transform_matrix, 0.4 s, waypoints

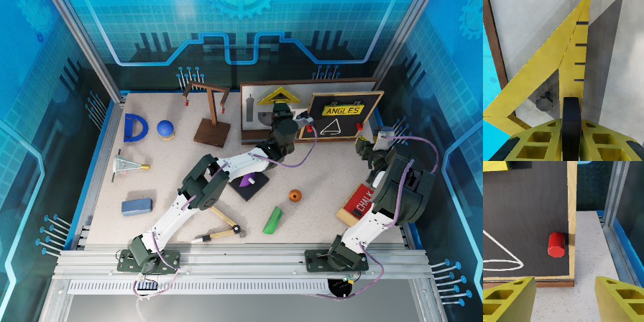R 411 -470 125, 96 3 -26, 3 -100 -2, 45. L 496 -135 216, 100 4 2, 2 -1 -100, 11. Camera -158 -4 961, 50 0 -87, -1 -100 -1
right matrix: 0.261 0.028 0.965 0.411 -0.011 -0.999 0.032 -0.470 0.965 -0.019 -0.261 0.125; gripper: 0.045
left matrix: 0.044 0.016 0.999 0.496 -0.999 -0.013 0.044 -0.135 0.013 -1.000 0.016 0.216; gripper: 0.011

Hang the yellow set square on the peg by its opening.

right matrix: 0.261 0.027 0.965 0.411 -0.011 -0.999 0.031 -0.470 0.965 -0.019 -0.260 0.124; gripper: 0.046
left matrix: 0.036 0.016 0.999 0.512 -0.999 -0.012 0.036 -0.140 0.013 -1.000 0.016 0.207; gripper: 0.000
